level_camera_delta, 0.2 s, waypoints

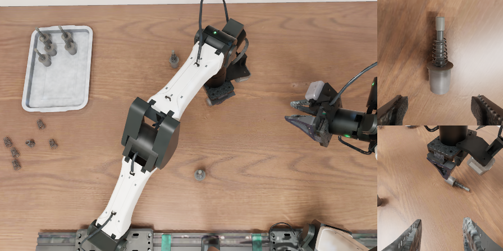R 224 676 258, -76 51 40, 48 3 88, 37. L 53 818 376, 4 100 0, 42 -2 -91, 53. Camera 888, -2 95 32, 100 2 0

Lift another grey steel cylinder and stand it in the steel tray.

R501501500500500500499 L506550502494499514501
